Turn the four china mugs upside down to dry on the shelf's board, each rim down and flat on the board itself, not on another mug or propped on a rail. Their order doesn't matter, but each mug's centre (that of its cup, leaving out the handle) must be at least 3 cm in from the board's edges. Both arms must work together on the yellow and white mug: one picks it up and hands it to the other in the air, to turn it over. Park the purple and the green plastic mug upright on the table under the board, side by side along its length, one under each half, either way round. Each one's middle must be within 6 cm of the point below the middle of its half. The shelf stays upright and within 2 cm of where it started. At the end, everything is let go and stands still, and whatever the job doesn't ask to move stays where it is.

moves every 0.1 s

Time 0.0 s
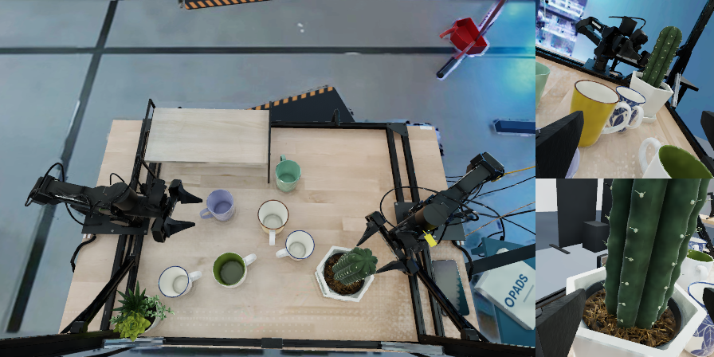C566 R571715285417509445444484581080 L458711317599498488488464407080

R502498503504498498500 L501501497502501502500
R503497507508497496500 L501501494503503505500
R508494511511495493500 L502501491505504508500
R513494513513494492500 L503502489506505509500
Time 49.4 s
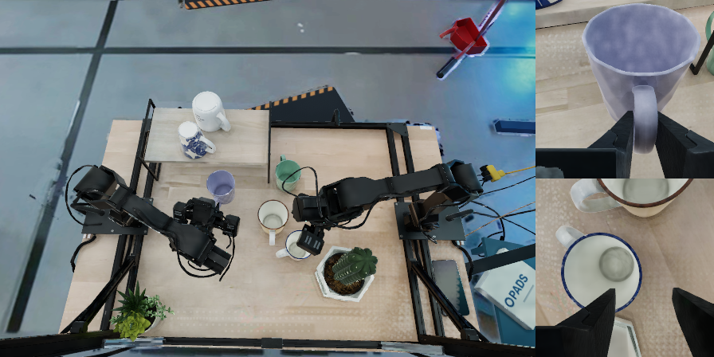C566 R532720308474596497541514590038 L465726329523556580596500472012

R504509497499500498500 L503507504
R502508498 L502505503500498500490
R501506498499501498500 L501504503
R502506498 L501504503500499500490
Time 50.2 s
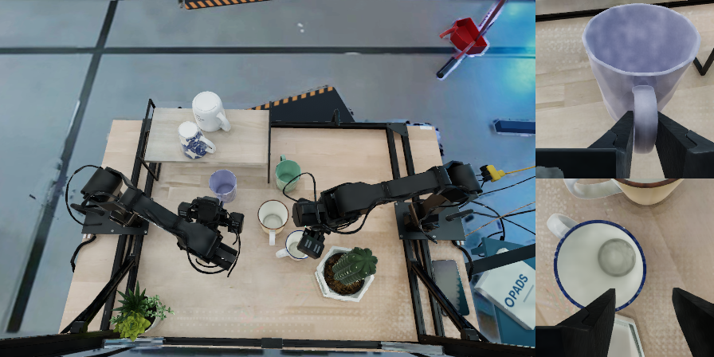C566 R534724306476597496542514590038 L466730331519556580597500477012

hold
hold
hold
hold
R497509501500497499500 L502509506501499499490
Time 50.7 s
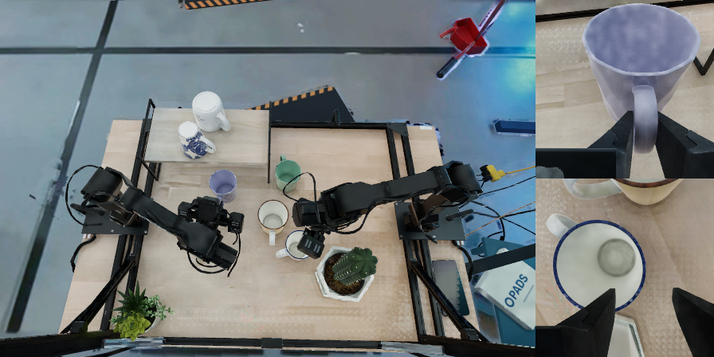C566 R534724307476597496542514590038 L466730332519556581597501477012

R493517502500494499500 L503518512
R492524501500495499500 L505520523
R493526500 L506517530
R495521500 L505512525
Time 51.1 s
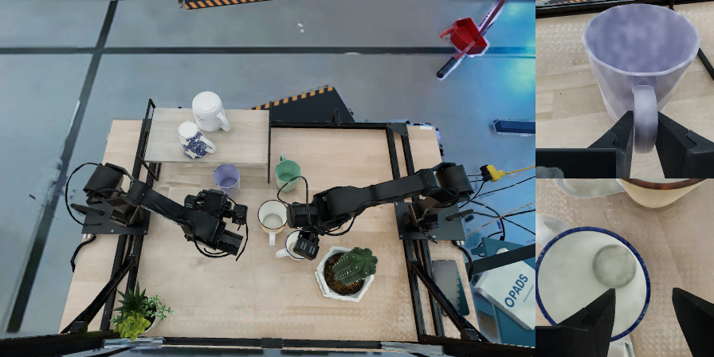C566 R531733307477597495537514592038 L468737341519556581597500477012

R496517500 L506506527
R496515499 L507502532
R497514499 L506502532
R498512500 L506502530
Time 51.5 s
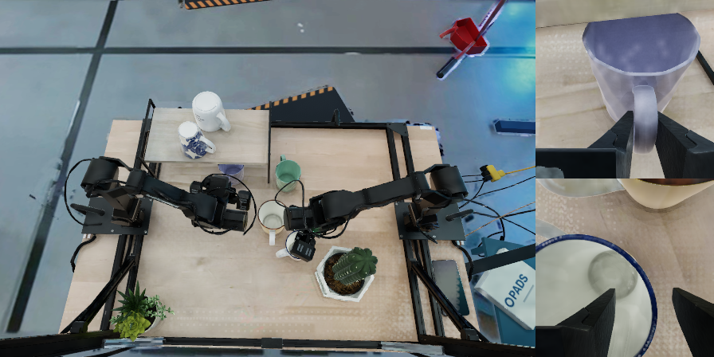C566 R529739307477597495537514592038 L470739353519556581597500477012

R498511500 L507503533
R499507500500499500462 L507505531
R500503500500499500462 L505506524
R500500500500500500475 L504507515
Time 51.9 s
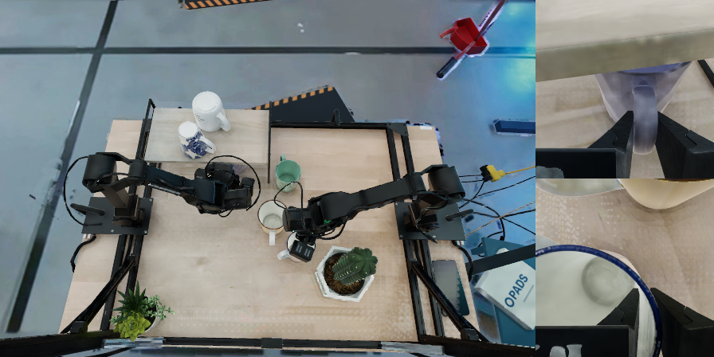C566 R529741307477597495537514592007 L473741364519556581597500477012

R501501500500500500494 L502508510
R500500500500500500494 L501505505
R501500500500500500494 L500502502
R500491500 L499501500501500500523
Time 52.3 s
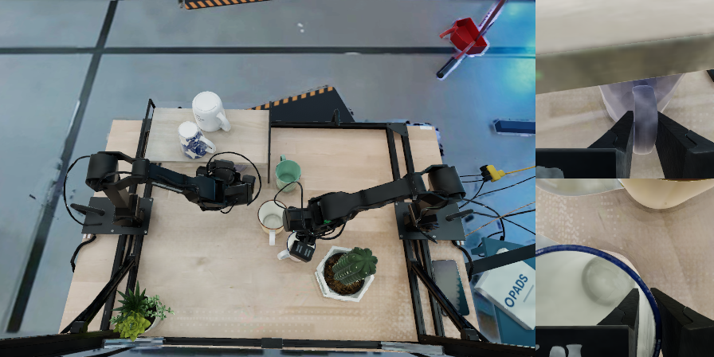C566 R529741307477597495537514592007 L473742366519556581597500477013

R501482500 L500500500501500500523
R495474493497500502494 L500500500500500500519
R490471487495500504494
R484474480492500507494
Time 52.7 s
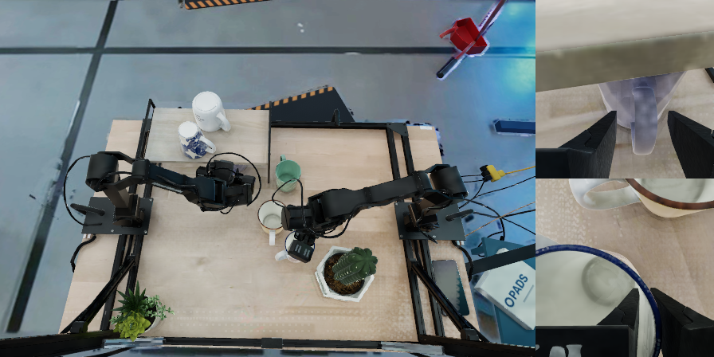C566 R526732304474596491537518591007 L473742366519555581597500477034

R480478475490500509494
R484486481492500507494
R483485482493499510494 L498494490
R480483479494498513494 L496488481
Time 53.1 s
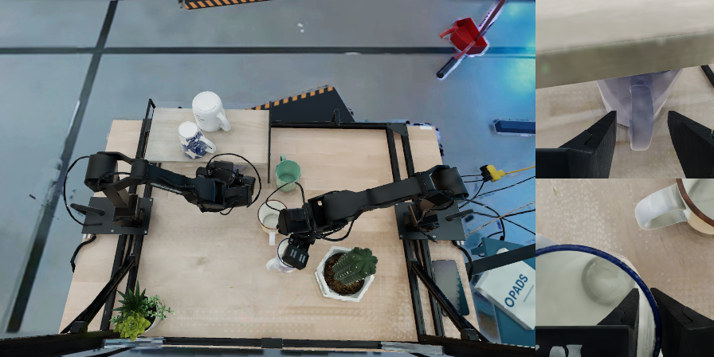C566 R519726296463591481533532589007 L473741363519556581597501476034

R484485483495498511494 L496489483
R488486492499498511494 L495487482
R489487499502499513494 L496482475499500499500
R490486498502499513494 L495482473
